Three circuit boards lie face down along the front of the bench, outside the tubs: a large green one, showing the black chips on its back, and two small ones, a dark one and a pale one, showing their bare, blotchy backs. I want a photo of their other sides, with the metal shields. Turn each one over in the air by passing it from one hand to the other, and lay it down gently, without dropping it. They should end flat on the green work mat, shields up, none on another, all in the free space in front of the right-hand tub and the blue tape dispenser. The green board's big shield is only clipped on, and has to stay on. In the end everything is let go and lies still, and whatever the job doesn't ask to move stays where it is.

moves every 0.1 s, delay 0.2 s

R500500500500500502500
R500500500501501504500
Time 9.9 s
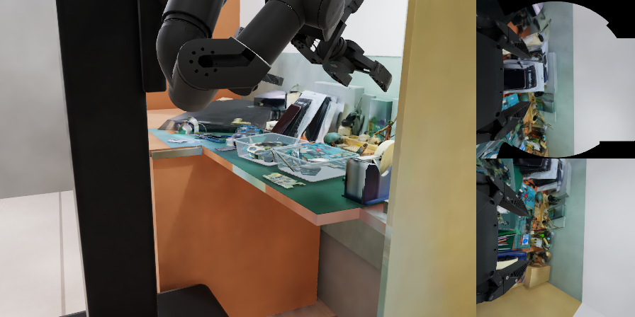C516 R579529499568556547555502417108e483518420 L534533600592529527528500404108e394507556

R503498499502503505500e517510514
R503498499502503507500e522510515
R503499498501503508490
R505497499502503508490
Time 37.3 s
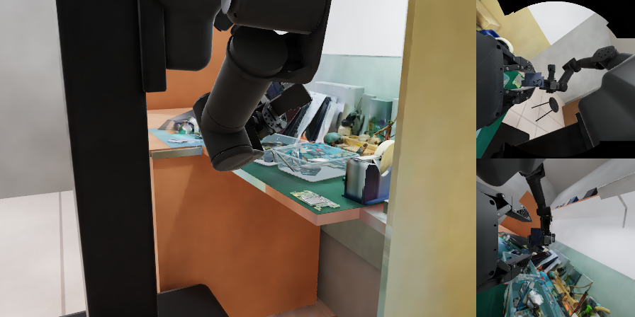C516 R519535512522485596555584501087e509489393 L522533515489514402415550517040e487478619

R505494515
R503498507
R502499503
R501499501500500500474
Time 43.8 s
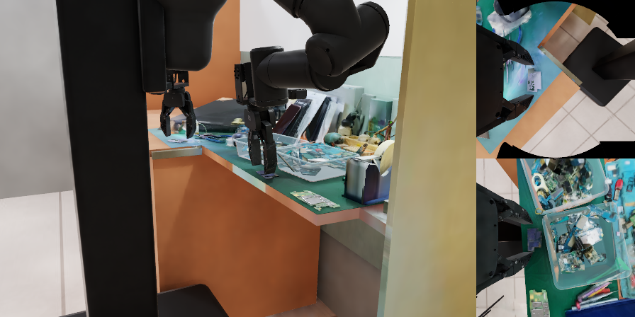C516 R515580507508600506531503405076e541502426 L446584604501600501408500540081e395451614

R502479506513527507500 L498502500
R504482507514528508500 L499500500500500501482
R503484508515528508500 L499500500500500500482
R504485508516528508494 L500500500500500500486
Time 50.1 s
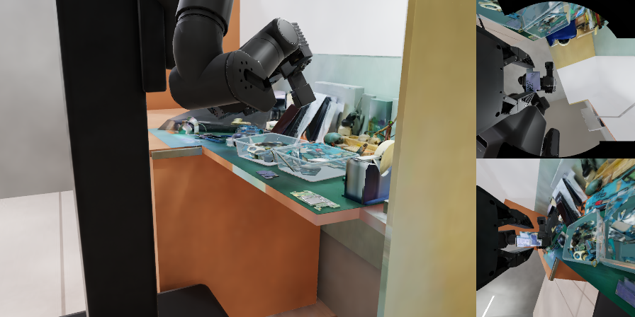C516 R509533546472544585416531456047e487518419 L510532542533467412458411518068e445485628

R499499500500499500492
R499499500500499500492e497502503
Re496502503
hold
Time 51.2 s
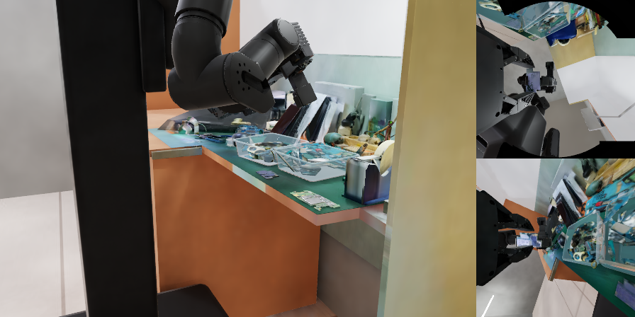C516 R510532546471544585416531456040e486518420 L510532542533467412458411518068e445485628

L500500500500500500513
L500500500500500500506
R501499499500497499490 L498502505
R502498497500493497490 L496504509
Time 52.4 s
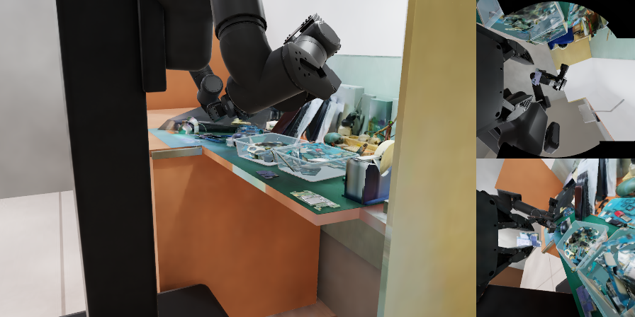C516 R509536537444557560464547420040e512517423 L505537557533466412457412518083e443484628

R512527466498476475490 L496502500
R513529464498478473490 L497501500
R514533458496482471490e517472477 L497501500
R515534454495485470490e512467469 L497501500
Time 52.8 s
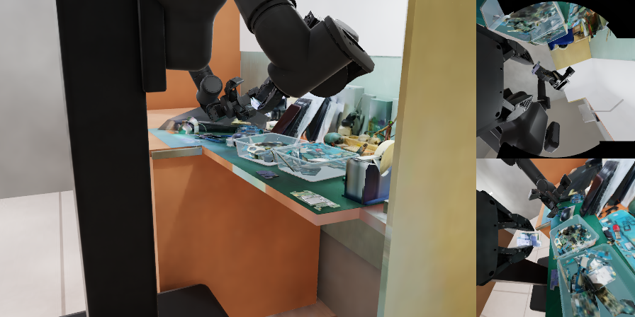C516 R513547523451579537517550415040e527508419 L505538558533466412457411518083e443484628

R518535446491491470490 L497501500
R518533445489496471490 L497501500
R515529449487502476490 L497501500
R513525454485506481490 L498501499
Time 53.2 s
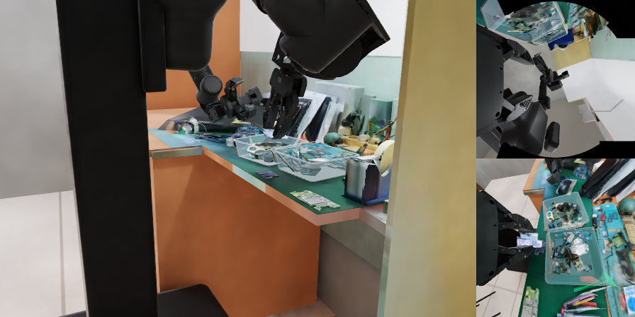C516 R522562504487597523547526415040e529498409 L504538558533467412457411518083e443484628

R508517466488506488490e495493491
R504512476491505493490e500494496
R505505488495502495490
R501501498
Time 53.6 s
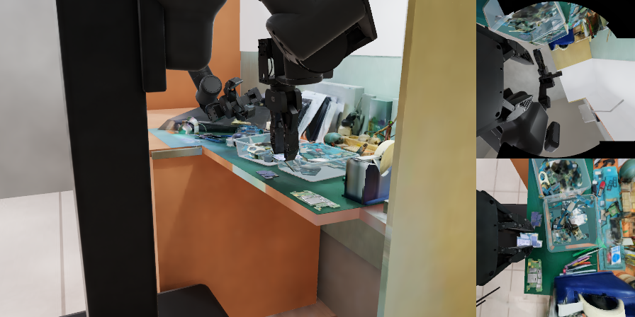C516 R527569490508599507543503410040e525495403 L504538558533467412457411518083e443484628

R502499501
R502499501
R502499501
R502499501
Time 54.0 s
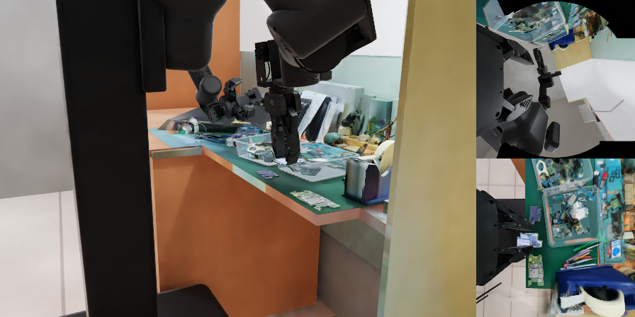C516 R528570488510599504542500409040e525494403 L504538558533467412458411518083e442484628

R502499501
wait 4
R500506500
R500511499
R499522498
R498529497
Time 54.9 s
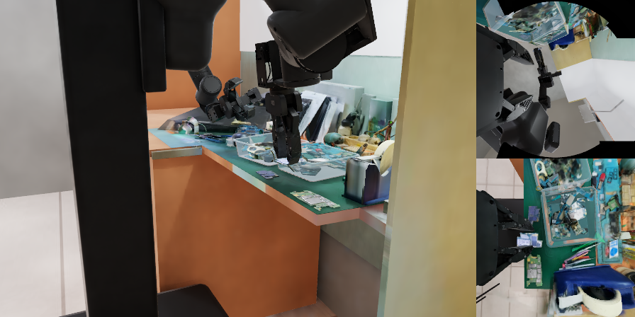C516 R529572488512599505542500409040e525495403 L504538557533467412458411518083e442484628

R497526497
R496521497
R497514499e502500502
R497511498e503499501
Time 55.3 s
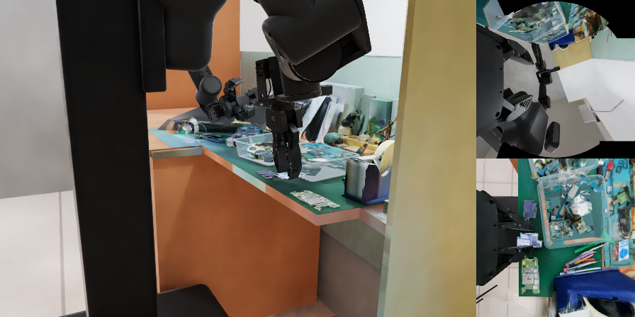C516 R529581488512599505542500409039e523497404 L504538557533467412458411518083e443484628

R500505498
R500503498
hold
hold
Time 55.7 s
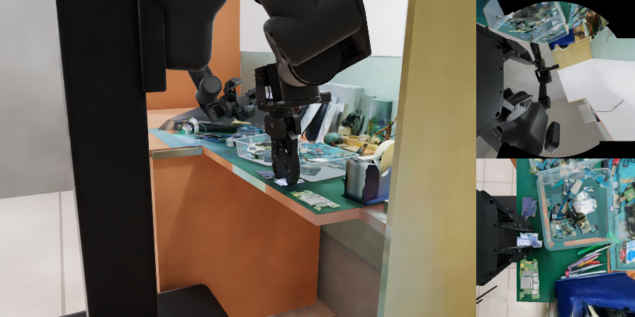C516 R528583488511599505542500409039e524497404 L504538557533467412458411518083e443484628

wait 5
R500500500500500500514
R500500500500500500509
R500500500500500500506
hold
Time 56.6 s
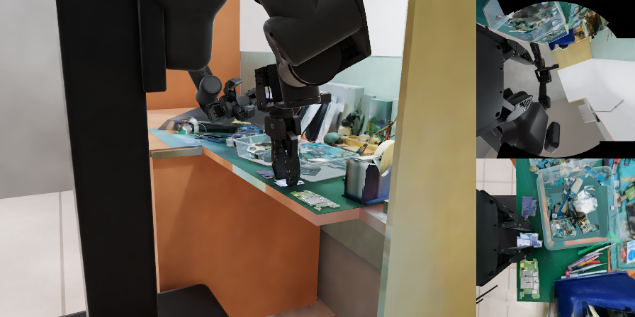C516 R528583488511599505542500409047e524497404 L504538557533467412458411518083e443484628

R499492500
R499485500
R497471499503498496500
R495462497505497492500e502475483
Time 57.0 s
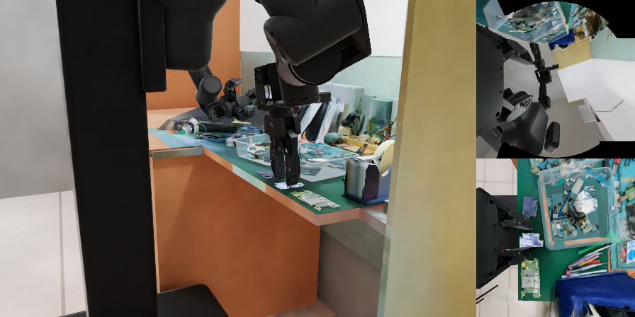C516 R528582488510599504542499409047e524496404 L504538557533467412458411518083e443484628

R486463494507495488500
R479469492509493485500
R472479490508493486500
R470487488507493488500
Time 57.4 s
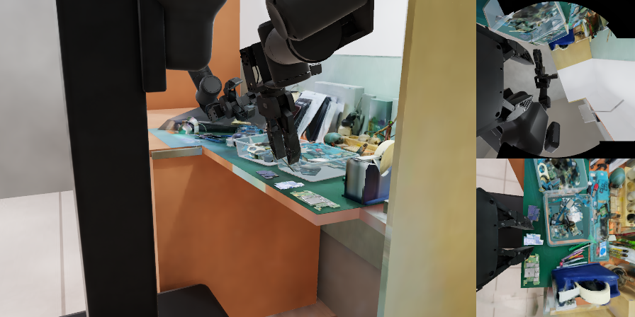C516 R527566487530594517548501412047e523486397 L504538557533467412458411518083e443484628

R472492489506494491500
R474495488504495493500
R480497491503497495500
R484500492502498497500
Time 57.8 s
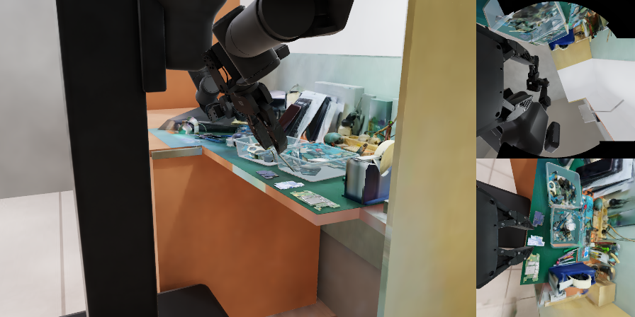C516 R520561484545584530555500417047e518478390 L504538557533467412458411518083e443484628

R492501495
R495502496
R498501499
hold
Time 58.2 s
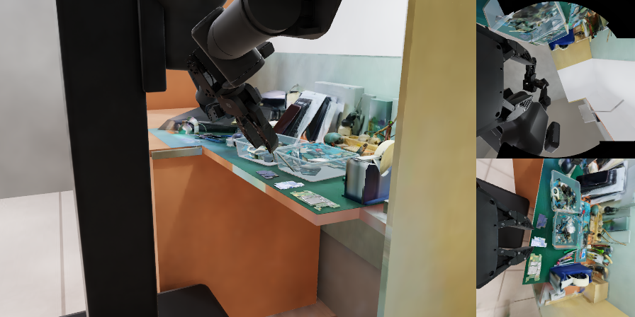C516 R516560483547582533557500418047e516476389 L504538557533467412458411518083e443484628

hold
hold
hold
hold
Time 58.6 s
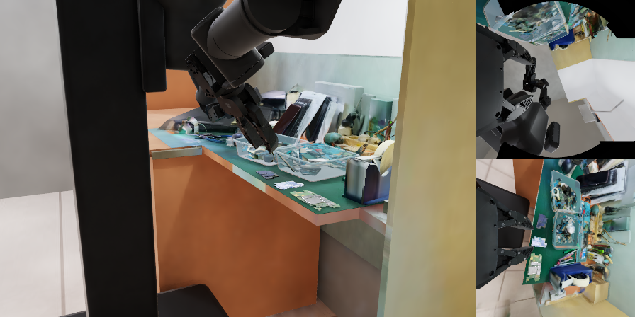C516 R516561483546582533557500418047e516476389 L504538557533467412458411518083e443484628

hold
hold
hold
hold
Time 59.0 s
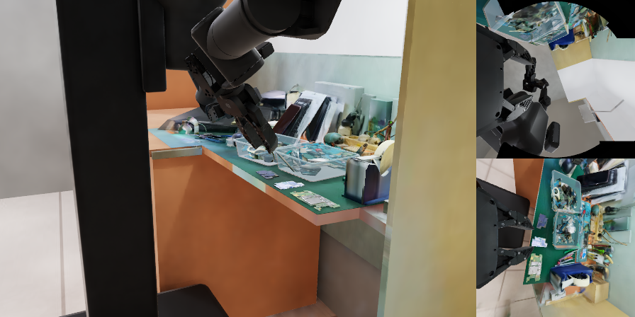C516 R516561483546583532557500418047e516476389 L504538557533467412458411518083e443484628

hold
hold
hold
hold
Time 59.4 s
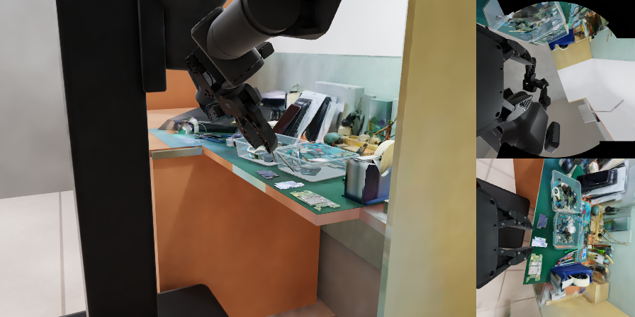C516 R516561483546583532557500418047e516476389 L504538557533467412458411518083e443484628

done
